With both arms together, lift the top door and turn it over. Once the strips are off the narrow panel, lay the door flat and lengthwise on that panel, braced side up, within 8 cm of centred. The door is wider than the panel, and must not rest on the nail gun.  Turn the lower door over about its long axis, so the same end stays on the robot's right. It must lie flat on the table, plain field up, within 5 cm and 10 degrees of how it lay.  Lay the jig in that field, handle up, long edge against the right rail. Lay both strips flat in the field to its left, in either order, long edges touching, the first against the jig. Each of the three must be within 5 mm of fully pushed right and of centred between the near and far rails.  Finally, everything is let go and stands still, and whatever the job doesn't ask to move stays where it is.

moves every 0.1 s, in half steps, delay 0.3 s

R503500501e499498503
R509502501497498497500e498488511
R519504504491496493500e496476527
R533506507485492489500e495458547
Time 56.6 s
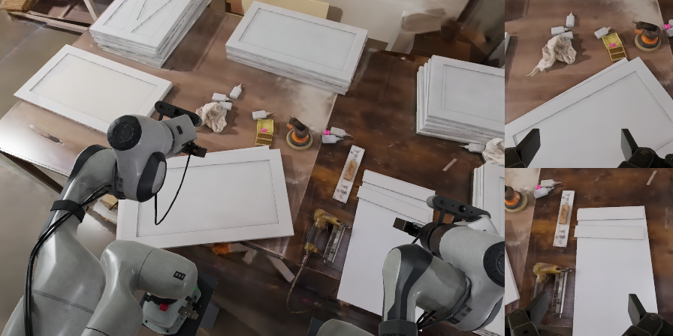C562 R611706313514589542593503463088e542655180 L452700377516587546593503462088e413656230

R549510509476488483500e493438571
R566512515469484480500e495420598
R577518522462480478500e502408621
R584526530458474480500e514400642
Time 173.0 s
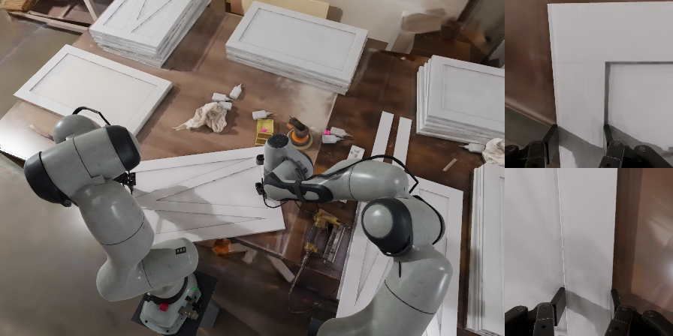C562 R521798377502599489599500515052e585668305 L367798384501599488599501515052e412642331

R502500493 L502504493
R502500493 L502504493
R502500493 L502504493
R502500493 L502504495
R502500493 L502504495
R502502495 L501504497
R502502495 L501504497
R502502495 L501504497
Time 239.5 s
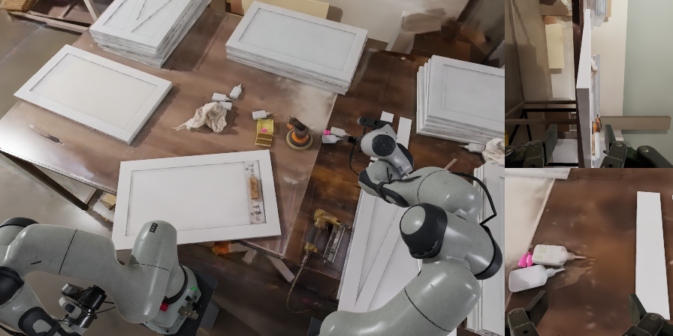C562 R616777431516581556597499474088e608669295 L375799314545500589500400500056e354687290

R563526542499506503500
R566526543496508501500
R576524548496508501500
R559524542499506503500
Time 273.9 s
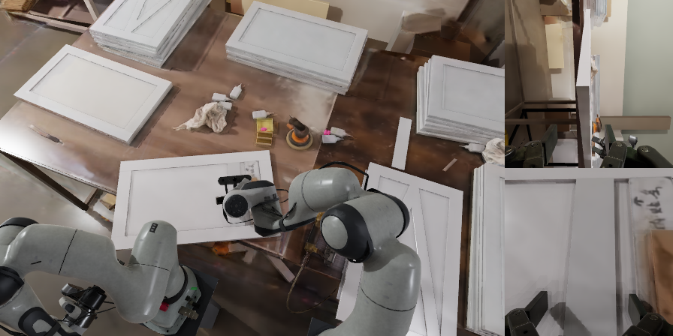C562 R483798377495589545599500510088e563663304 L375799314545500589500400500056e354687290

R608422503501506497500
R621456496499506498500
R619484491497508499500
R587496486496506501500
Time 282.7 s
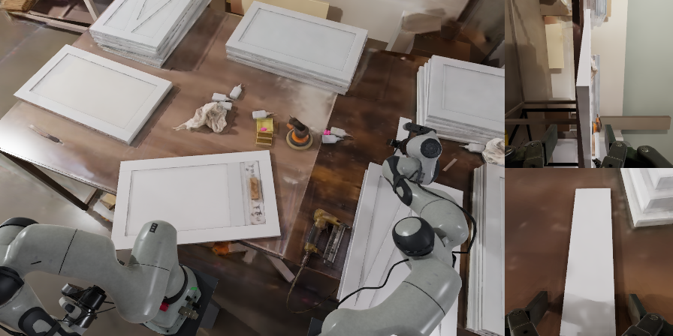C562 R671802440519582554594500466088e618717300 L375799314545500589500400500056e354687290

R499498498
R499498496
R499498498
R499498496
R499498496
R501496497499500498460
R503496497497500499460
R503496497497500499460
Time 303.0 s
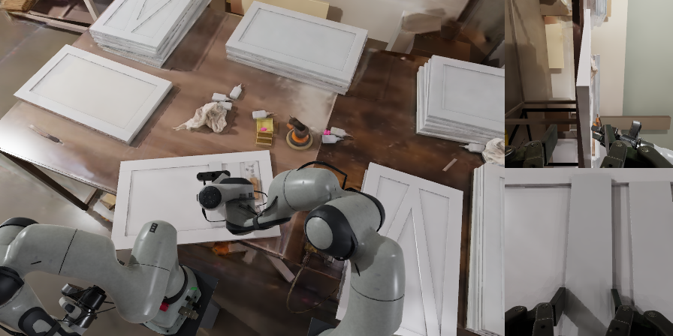C562 R464797377496592540600500510053e554670307 L375799314545500589500400500056e354687290

R511504483
R511504483
R511502483
R511502483
R511504483
R511502483
R511502483
R511502483
R511502483
R511502483
R511498483
R511494483
R512494480
R512494480
R512494480
R511494479
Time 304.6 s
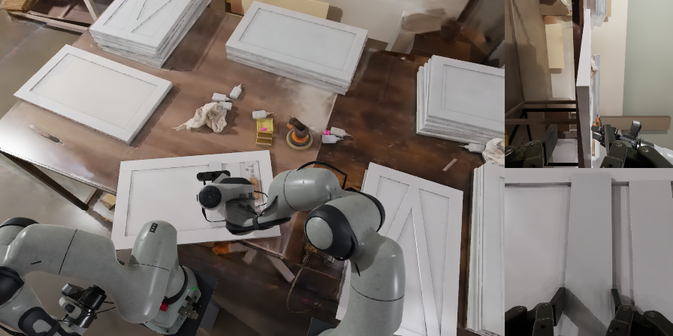C562 R464797377496592540600500510053e554670307 L375799314545500589500400500056e354687290

R511494479
R511494479
R513496478
R513498478
R512500480
R512502480
R512502480
R512502480
R512502480
R512502480
R512502480
R512502480
R512502480
R512502480
R512502480
R512502480
R512502480
R512502480
R512502480
R512492480
R512482480
R512474476491500499490
R513468472487500499490
R513468478486500497490
R511464489486500497490
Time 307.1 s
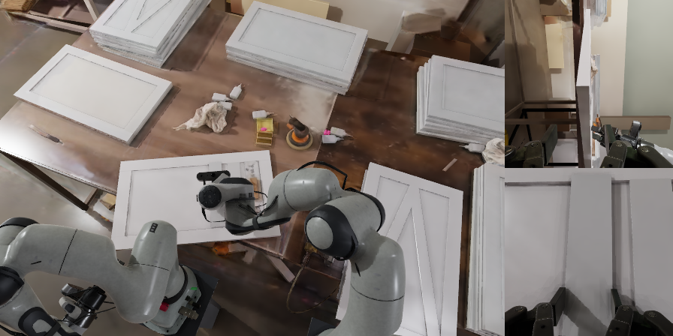C562 R464797376496592538600501509053e554670307 L375799314545500589500400500056e354687290

R508472493490498497490
R504482500
R502488506
R502492506
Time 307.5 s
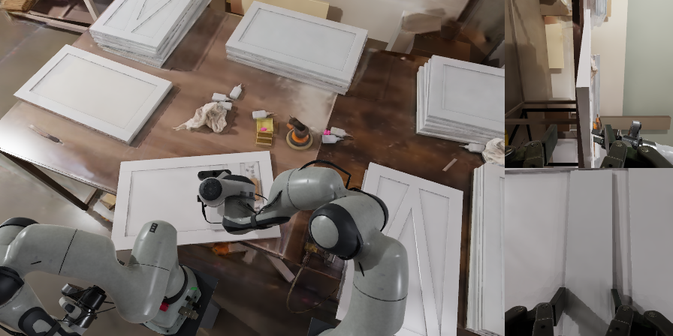C562 R465796373496595529600501508053e556670307 L375799314545500589500400500056e354687290

R500490506
R501486508
R501486508
R501486508
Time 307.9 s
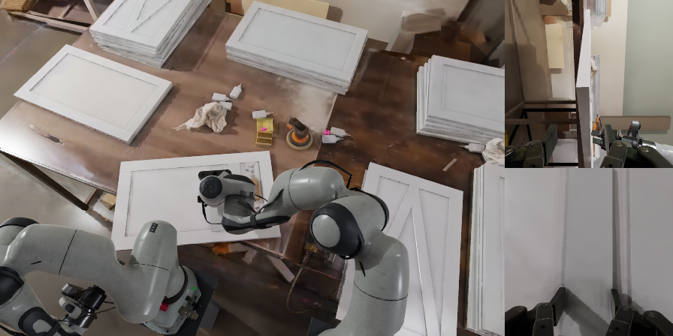C562 R465797372496596527600501509053e557670308 L375799314545500589500400500056e354687290

R501486508
R501486508
R501486508
R502486510
R499486509
R499488509
R498492507
R500494506
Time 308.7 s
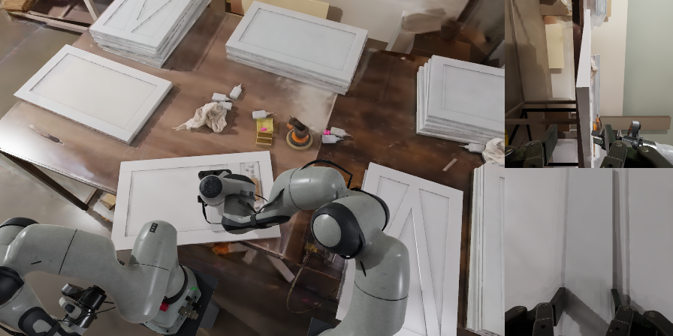C562 R465796372497596527600501509053e557670308 L375799314545500589500400500056e354687290

R500496504
R500496504
R501496504
R501498502
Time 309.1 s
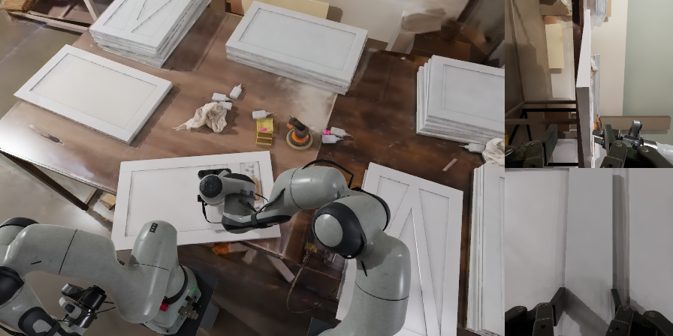C562 R465795373496596528600501510053e558670308 L375799314545500589500400500056e354687290

hold
hold
hold
R500502500
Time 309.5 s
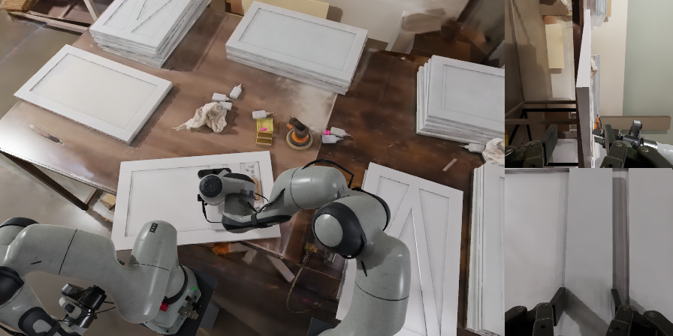C562 R465795373496596528600501510053e558670308 L375799314545500589500400500056e354687290

R501506497
R501510497
R500512496
R500514496
R500514496
R500514496
R499514496
R497514499
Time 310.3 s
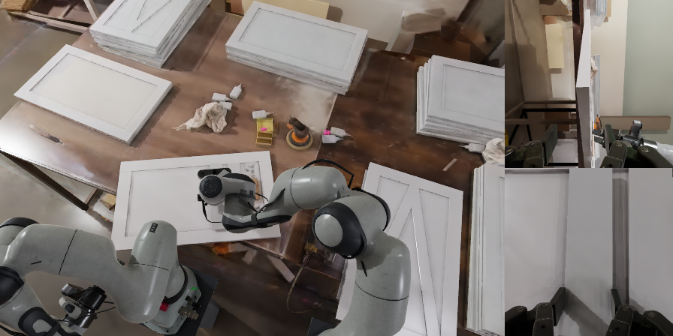C562 R465795374496596529599501510053e558670308 L375799314545500589500400500056e354687290

R496512501
R496508506
R495504510
R495504515
R493504516
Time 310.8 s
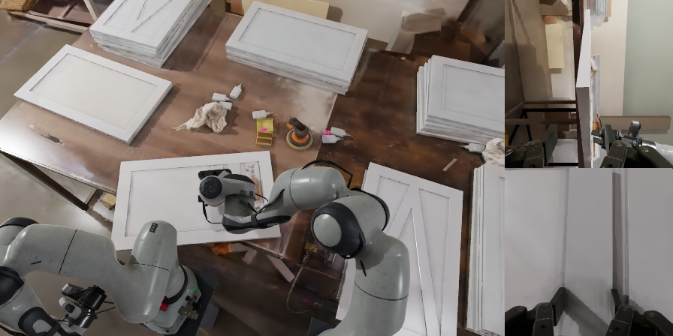C562 R466796373497596529600500510053e557670308 L375799314545500589500400500056e354687290

R492504518
R491504516
R491504516
R493504516
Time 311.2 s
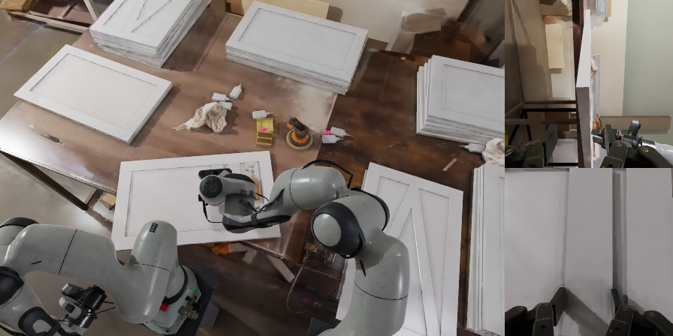C562 R466796374497596529600500509053e557671308 L375799314545500589500400500056e354687290

R495504515
R495504515
R495504515
R495506515
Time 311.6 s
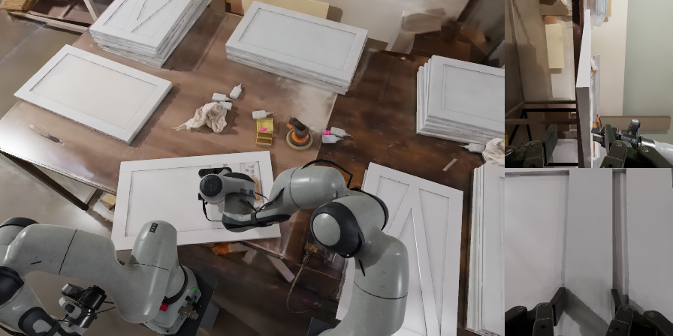C562 R465797375497596529600501509053e557671309 L375799314545500589500400500056e354687290

R495504515
R497504514
R497502514
R497502514
R497502514
R497500514
R497500510
R498500505
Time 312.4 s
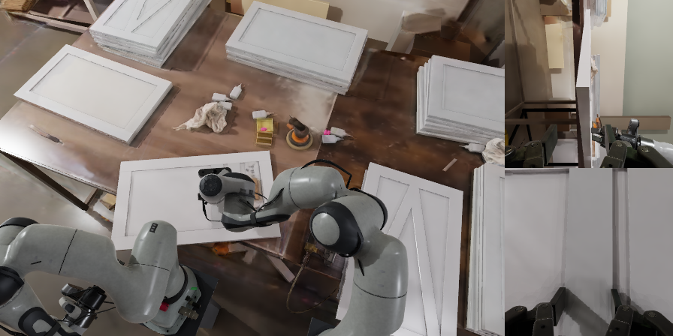C562 R465797376497596529600501509053e557672309 L375799314545500589500400500056e354687290

hold
hold
R500502496
R500502496
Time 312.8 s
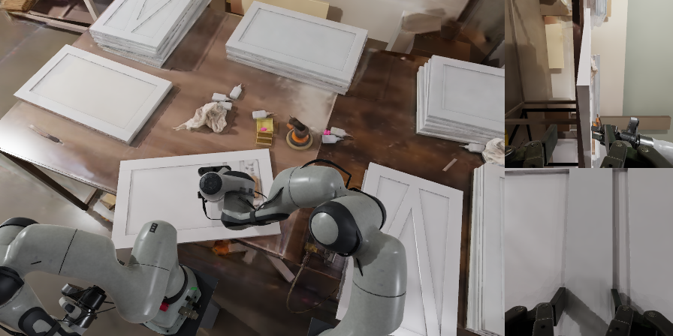C562 R465797378497596529600501509053e557673309 L375799314545500589500400500056e354687290

R500502496
R500502496
R500502496
R500502496
R500502496
R500500496497500499514
R500500496497500499512
R500502496499500498512
R500500496
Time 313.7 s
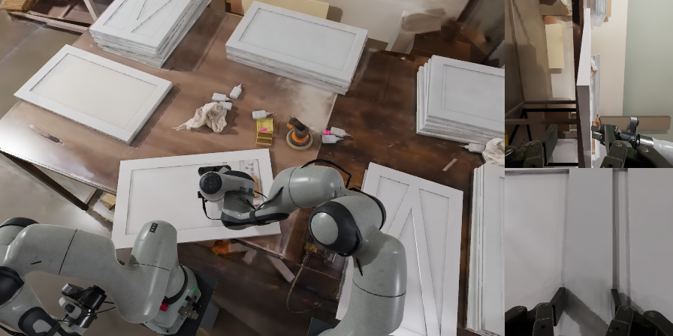C562 R465797378497596529600501509053e557673309 L375799314545500589500400500056e354687290

R500500496
hold
hold
hold
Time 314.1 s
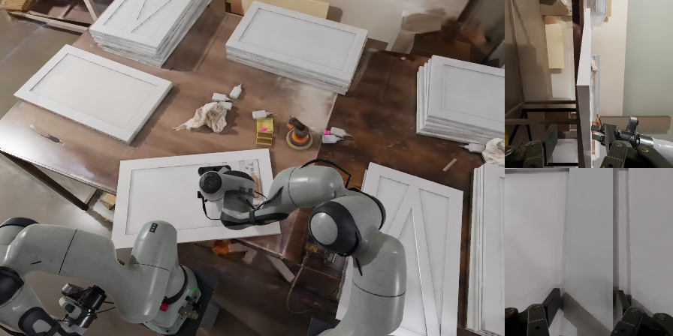C562 R465798377497596528600501510065e556673309 L375799314545500589500400500056e354687290

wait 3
R500496504501502497500
R498494511502500493500
R496492519502500489500
R492490524502500484500
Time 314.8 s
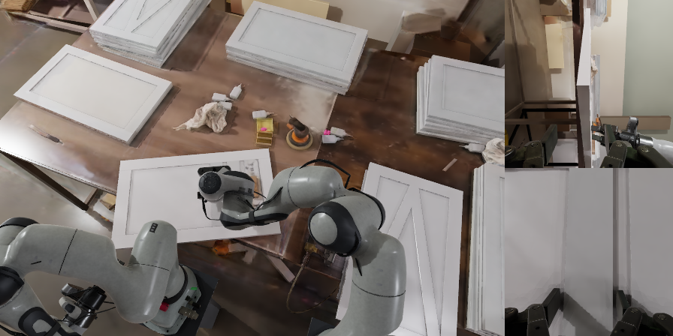C562 R465798377498596528600500510065e556673309 L375799314545500589500400500056e354687290

R489492526501498485500
R487496528500498483500
R490502530499498485500
R494508528499498487500
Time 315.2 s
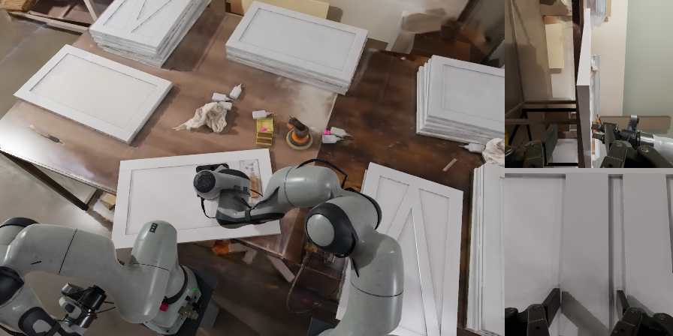C562 R465796379504595530599493509065e554673309 L375799314545500589500400500056e354687290

R502512521499498492500
R508512514
R519510510
R528508511
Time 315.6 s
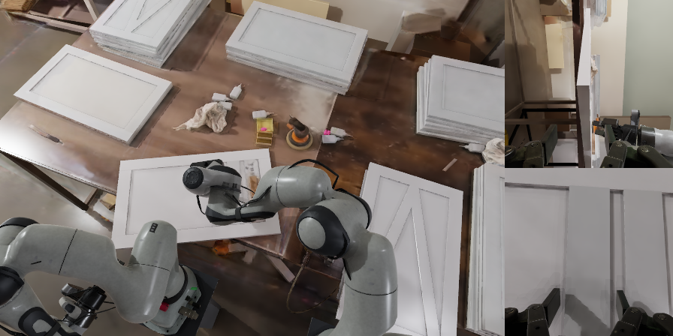C562 R464794383512594531598485509065e549675309 L375799314545500589500400500056e354687290

R535504508
R539502506
R542502503
R543500501
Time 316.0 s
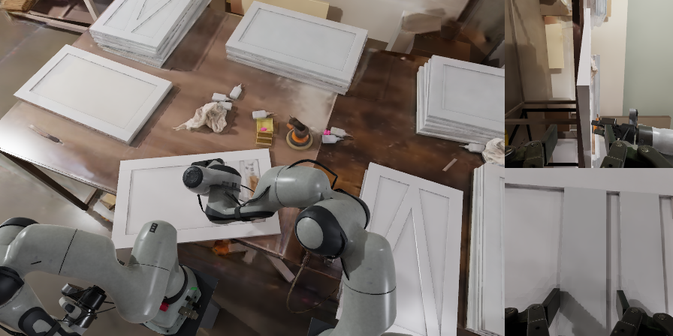C562 R466796384513594531598483509065e549676309 L375799314545500589500400500056e354687290

R542498497
R541496495
R542496492
R536496493
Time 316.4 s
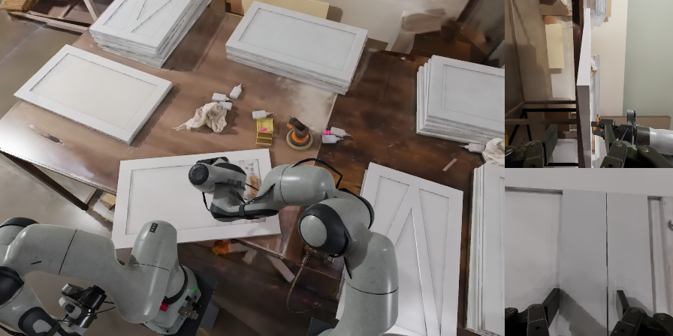C562 R470796386513595530598484508065e551676310 L375799314545500589500400500056e354687290

R536496493
R536494493
R538494492
R538494492
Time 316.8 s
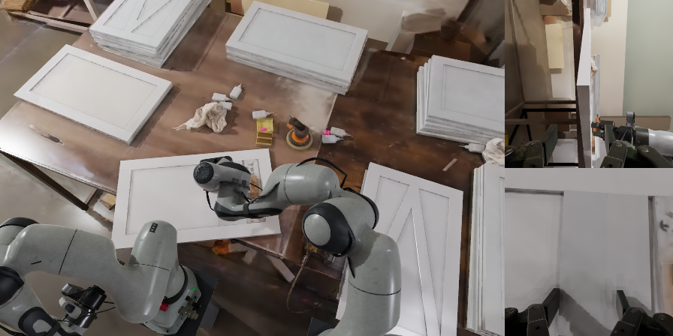C562 R473796386513595529598484508065e553675310 L375799314545500589500400500056e354687290

R534494493
R529494493
R523494493
R521494492
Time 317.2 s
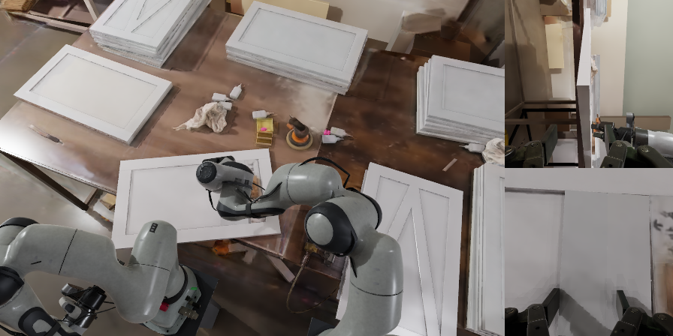C562 R476796387513595529598484508065e555674310 L375799314545500589500400500056e354687290

R521494492
R521494492
R519494493
R514494497
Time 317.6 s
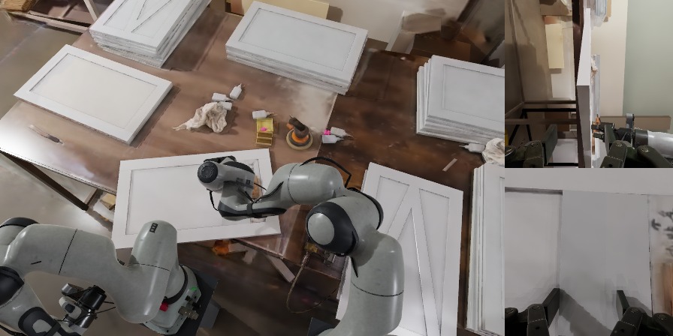C562 R476796386513595529598484508065e555674309 L375799314545500589500400500056e354687290

R509494501
R508496503
R506498504
R504498505
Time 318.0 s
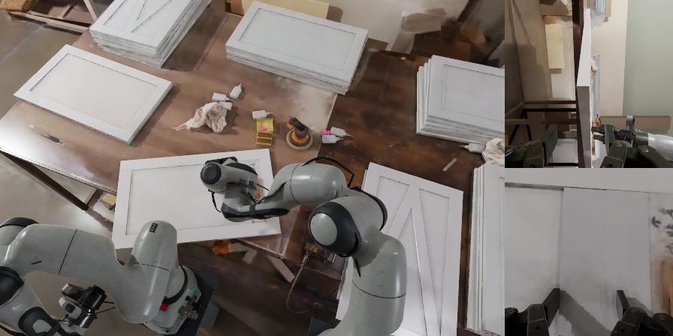C562 R478796385512595529598485510065e556672309 L375799314545500589500400500056e354687290

R504498505
R504500505
R504500505
R504500505
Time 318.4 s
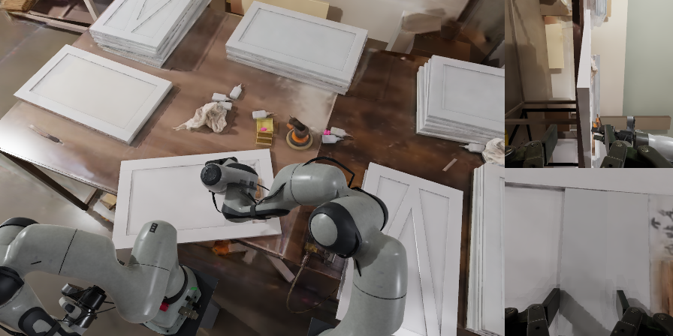C562 R479796385512595530598484510065e557671308 L375799314545500589500400500056e354687290

R504500505
R504498505
R501498504
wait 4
R495474498501502502500
R491450493500502504500
R504410481499502513500
R512382465495500521500
R520366447494500528500
R526360439493496531500
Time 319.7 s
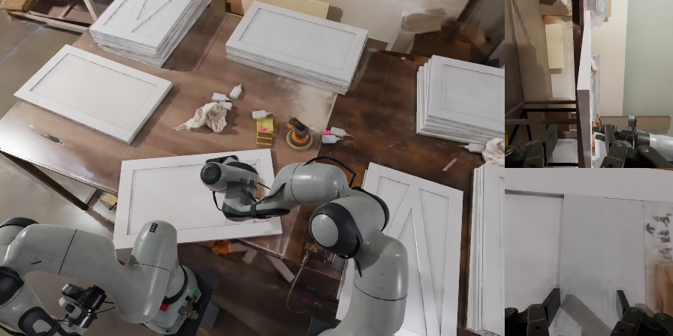C562 R480791387513594532598484509065e559667306 L375799314545500589500400500056e354687290

R515402445492496524500
R502446454493496516500
R484482463494496511500
R468498472494494511500
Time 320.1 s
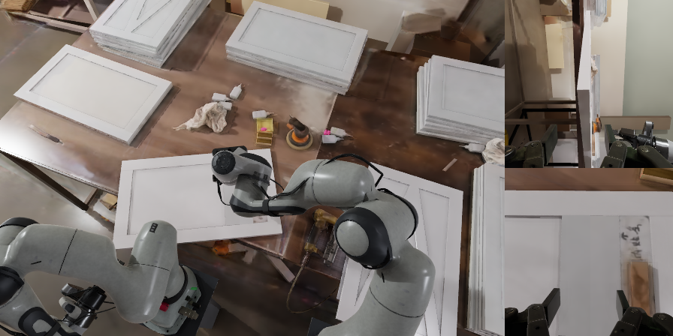C562 R484773385504595531600494508065e567658300 L375799314545500589500400500056e354687290

R462498478494494513500
R463494487494496513500
R471494492495496510500
R481494496496498506500
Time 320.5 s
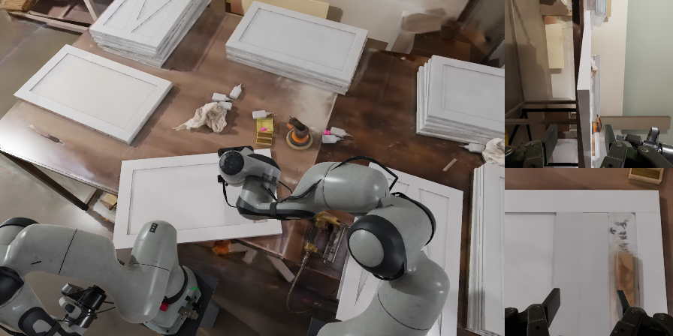C562 R488769381503595531600494508065e570652295 L375799314545500589500400500056e354687290

R489496500
R494498502
R498500505
R500500504
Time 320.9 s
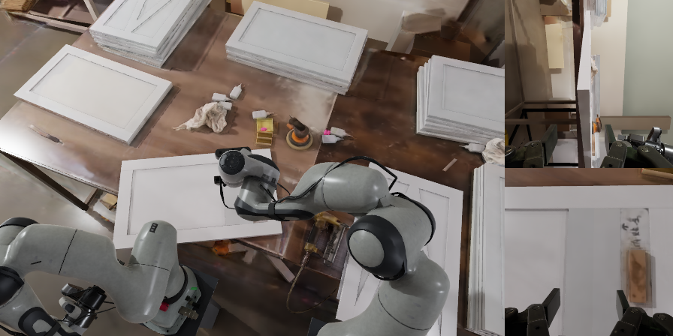C562 R484769379498596529600499510065e570652295 L375799314545500589500400500056e354687290

R500502504
R497502503
R496504501
R496504500
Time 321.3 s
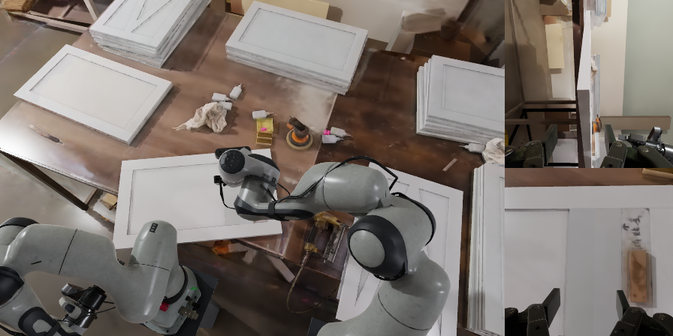C562 R484768379498596529600499510065e571652295 L375799314545500589500400500056e354687290

R496504500
R496504500
R497504499
R498504501
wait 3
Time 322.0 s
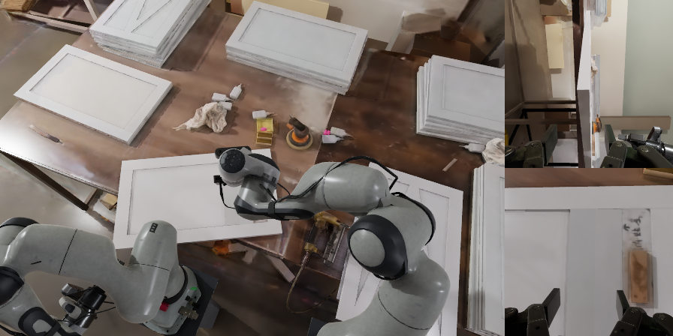C562 R484768380497596528600500510065e571652295 L375799314545500589500400500056e354687290

hold
hold
hold
hold
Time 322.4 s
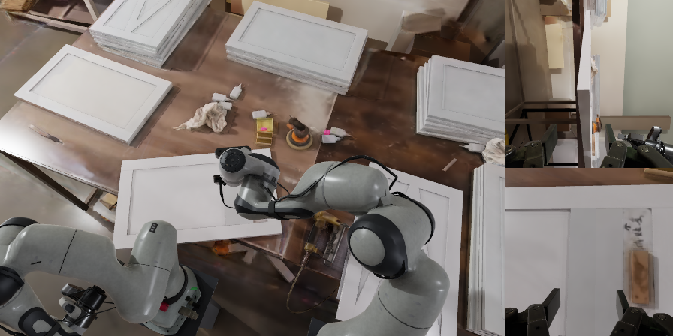C562 R483769380497596528600500510065e571653296 L375799314545500589500400500056e354687290

hold
hold
hold
hold
hold
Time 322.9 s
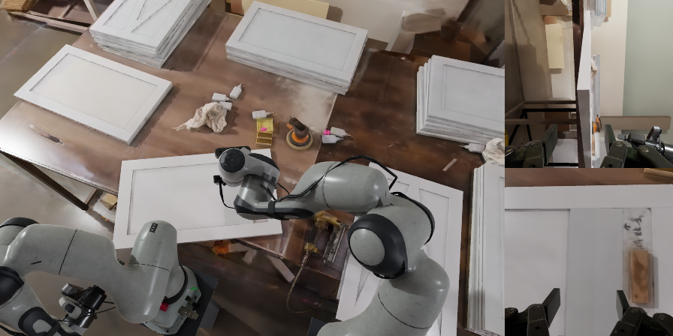C562 R483769380498596528600500510065e571653296 L375799314545500589500400500056e354687290

hold
hold
hold
